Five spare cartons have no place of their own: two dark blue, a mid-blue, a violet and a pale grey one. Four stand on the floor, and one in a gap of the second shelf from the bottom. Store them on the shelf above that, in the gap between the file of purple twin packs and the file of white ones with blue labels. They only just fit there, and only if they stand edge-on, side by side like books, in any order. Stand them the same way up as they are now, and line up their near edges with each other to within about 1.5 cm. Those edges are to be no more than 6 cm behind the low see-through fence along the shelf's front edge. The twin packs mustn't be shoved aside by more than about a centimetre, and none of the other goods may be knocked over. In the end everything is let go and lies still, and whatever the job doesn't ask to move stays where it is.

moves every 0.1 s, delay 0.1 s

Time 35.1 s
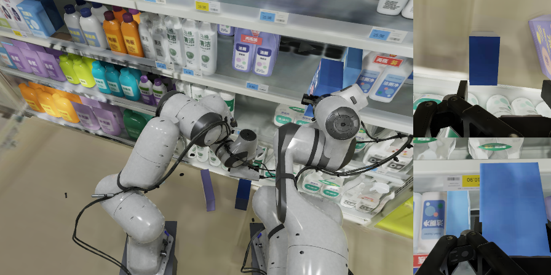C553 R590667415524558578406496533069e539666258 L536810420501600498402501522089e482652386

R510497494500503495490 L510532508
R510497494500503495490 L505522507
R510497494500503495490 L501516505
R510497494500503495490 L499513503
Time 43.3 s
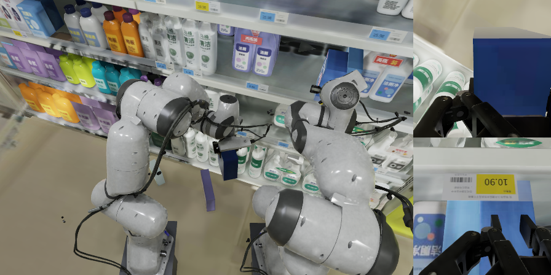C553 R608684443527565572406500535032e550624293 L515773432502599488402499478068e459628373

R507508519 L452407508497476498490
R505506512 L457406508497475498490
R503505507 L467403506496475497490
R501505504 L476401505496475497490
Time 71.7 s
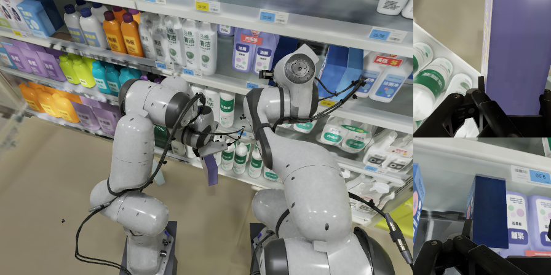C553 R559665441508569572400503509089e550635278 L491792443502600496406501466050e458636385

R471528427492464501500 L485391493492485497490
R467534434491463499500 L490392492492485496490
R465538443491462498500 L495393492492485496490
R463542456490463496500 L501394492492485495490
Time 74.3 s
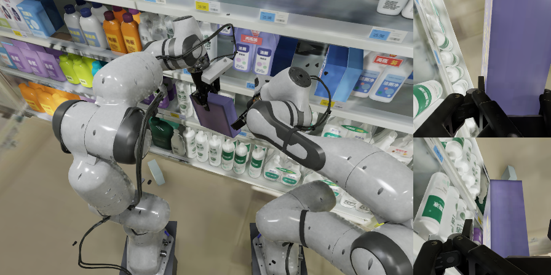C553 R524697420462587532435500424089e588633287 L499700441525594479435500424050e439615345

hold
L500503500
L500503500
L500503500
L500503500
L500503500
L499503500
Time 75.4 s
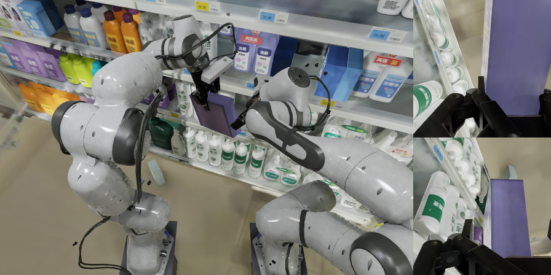C553 R523697420462587533435500424088e587633287 L499699441525594479435500424050e439614344

R478515516500502500495 L500502501
R471521519499502499500 L500502501
R472521517 L500502501
R475519515498501499500 L500502501
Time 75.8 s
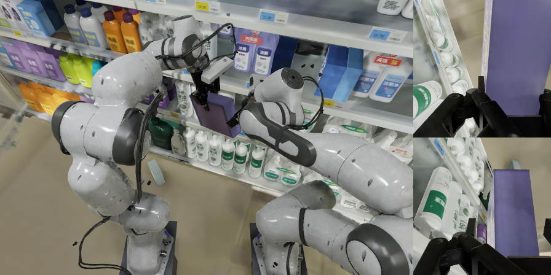C553 R519699424463586535432502426082e585630291 L499699441525594479435500424050e439614344

R482512510 L500502501
R488506507 L500502501
R492502504499499500460 L500502501
R493500502499499500460
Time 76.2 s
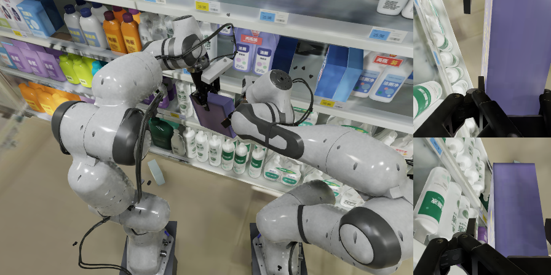C553 R516703427465587535431502427081e583625297 L499699441525594478435500424050e439614344

R493500501499499501460
R493501500499499500460
R494501500499499500460
R496501501499499500460
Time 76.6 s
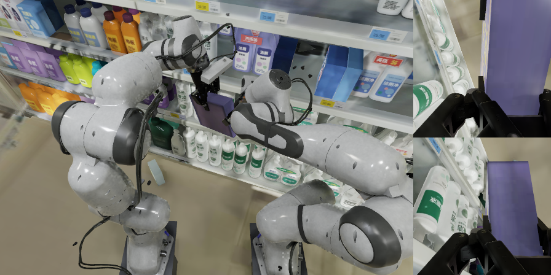C553 R515703427465587535432501427050e583625297 L499699441526594479435501424050e439614344

R497501502499499500460
R497501502499499500460
R497501502499499500460
R497501502
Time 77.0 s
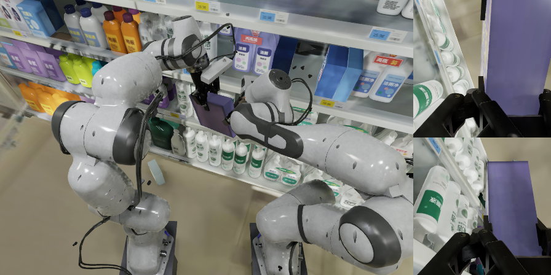C553 R515703427465587535432501427049e583625297 L499699441526594479435501424050e439614344

R497501502
R497501502
R497500502
R497500502 L500497499500500500540
R497499501 L500495499500500500540
R507495493 L491483507500500500540
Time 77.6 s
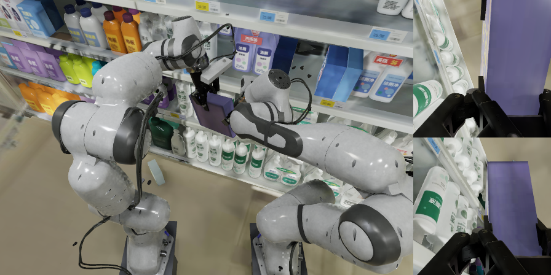C553 R514703427465587534432501427049e583625298 L499700441526594479435500424053e439615345

R517489484 L482471517500500500532
R528480474501500501490 L467461527501500501523
R539473465502501501490 L455456535502501502514
R549459467507506504490 L438468533504507506505
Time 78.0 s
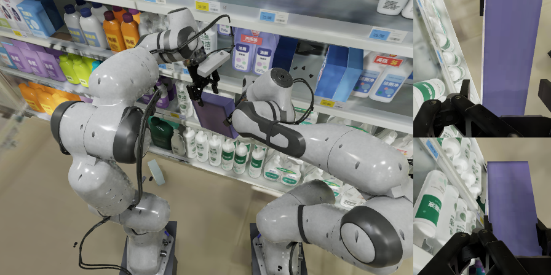C553 R517702425464588532431499427049e584627295 L496692444527594478434502425087e439615345

R555449470512511507490 L426481530506513509500
R562437473517517511490 L416500524509519512500
R566430473520521513490 L411512519511522513500
R567432474521528512490 L419532514510520512500
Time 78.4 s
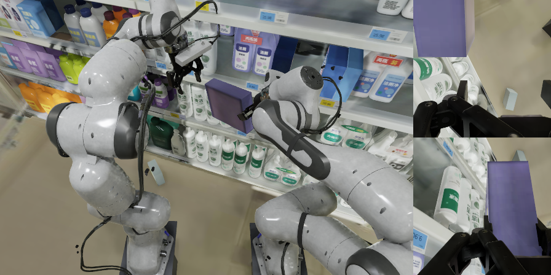C553 R531686421461581544424499435049e585641278 L476685451519597482424503435089e437615345

R566438474521532510490 L429548510510516510500
R559457477517537506490 L445569506509511508500
R552474479513541502490e422568456 L455584503507507506500
R544491484509544499490e412556469 L462593501506505506500
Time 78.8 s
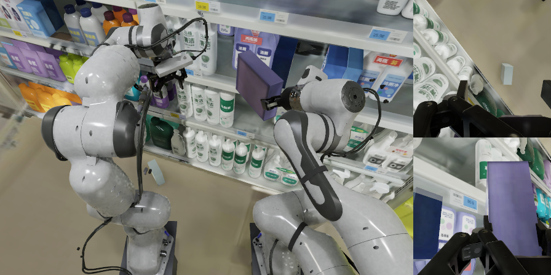C553 R548666417469567568408497461049e575660260 L458699455510599487415502448089e435614345

R541500488507545497490 L464596502506504505500
R539504491506544497490 L465597504506503505500
R538503493506542497490 L465597505506503505500
R535503500507536497490 L465596505505503505500
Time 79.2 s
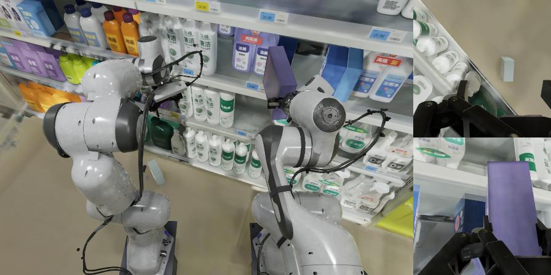C553 R558665414501564577400499502049e553670254 L450726454507599491413502451089e435615349

R532503506507531497490 L465596506505503505500
R527504512507522497490 L465596507505503505500
R522505515507515497490 L465596508505503505500
R516504512505509498490 L465596510504503504500
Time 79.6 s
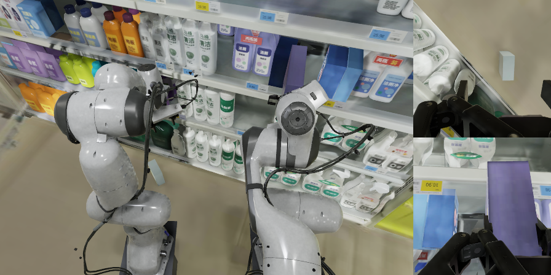C553 R565666416523560576404500529049e538672256 L442754455504600495411502454089e436619363

R512503508503506498490 L464596511504502503500
R509501504502504498490 L463596514503501503500
R508499502502503498490e496501501 L462597516503500502500
R508498501503503498490e497503500 L462596520502499501500
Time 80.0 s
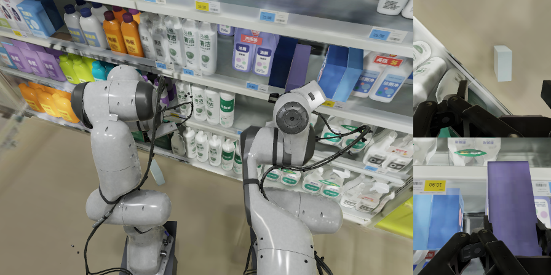C553 R566667418526559576406500533049e535670258 L432781455501600498410500456089e436629381

R508498500503503498490 L462597523502498500500
R508498500502503497490 L463592525502497500500
R508498499502502497490 L464588525502496499500
R508499499502502497490 L469576524502496499500
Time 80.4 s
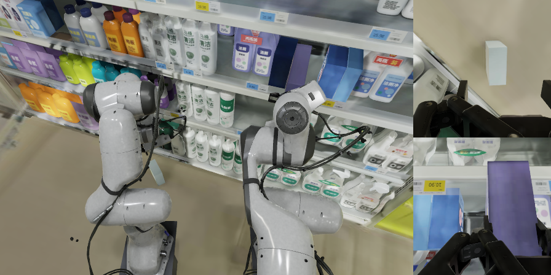C553 R566667418526559576406499534049e535669258 L421807458499600498411498454089e431646399

R508499499502502497490 L474566523502497499500
R508499499502502497490 L482550520503498499500
R508499499502502497490 L488537517503498499500
R508499499502502497490 L494523513503498499500
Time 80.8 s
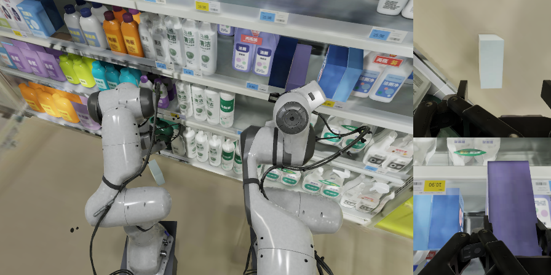C553 R566667418526559576406499534049e535669258 L412824462499600498412498452089e426661409

R508499499502502497490 L497513510502499499500
R506499499 L499507508
R505499498e501503499 L500504506
R504499498 L500504504
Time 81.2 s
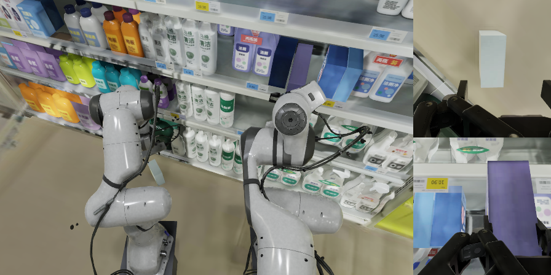C553 R567667419528558577406500534049e535669258 L411828464499600498412498452089e425665411

R503499498 L500504502
R501499498 L500504502
L500504501
L500504502
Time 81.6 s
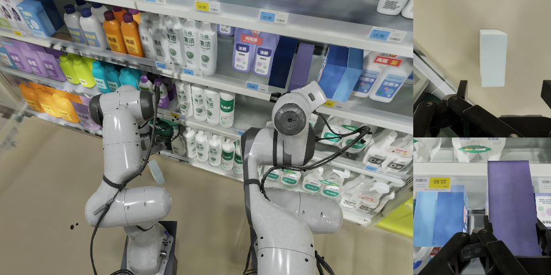C553 R568667419529557577406501535049e535670258 L411828465499600499412499452089e425666411

L499504502
L499503502
L499503501
L500503501
L500503501
L500503501
L500503501
L499503501
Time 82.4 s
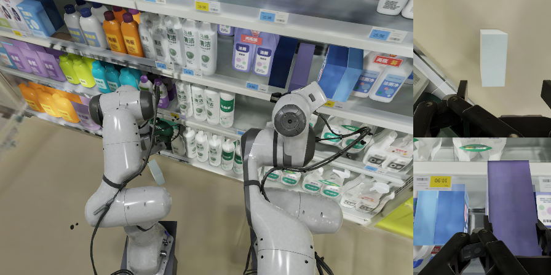C553 R568666418530557577407501536049e535670258 L412828465500600499412499452089e425666411

L499503501
L499502501
L499502502
L500501502
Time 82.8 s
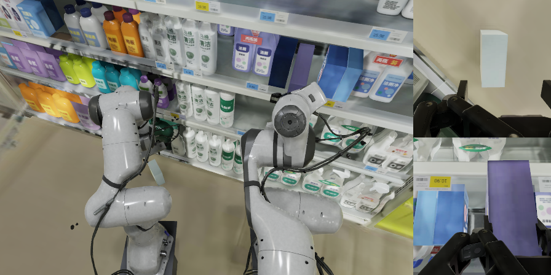C553 R568666418529557577406501535049e535671258 L411828465500600499413499452089e424666411

L500501502
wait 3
R503500514498500501490 L499516501
R506501527498501502490 L499531501
R511500544498501502490 L498550502
R515500558497502502490 L498565503
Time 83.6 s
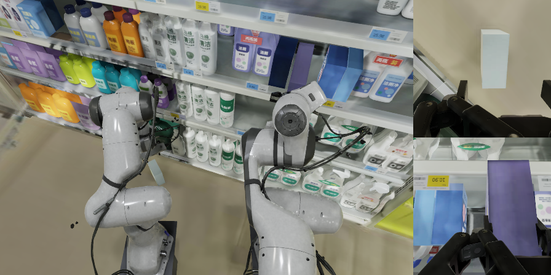C553 R568666419529556577406500535049e536669258 L411830465500600499413500451089e424668411

R520499565497502501490 L497573505
R522498570497503501490 L497577507
R522498571497502500490 L496573508
R521499572497502500490 L496568510
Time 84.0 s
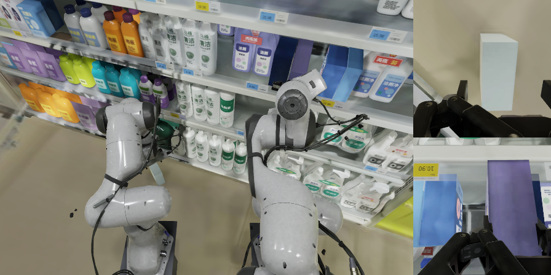C553 R572667435529556578406499535049e534648271 L411851464500600498413500451089e422686415

R519499568 L497553510
R518499564 L497541510
R515504551 L498524509
R511510540 L499512508
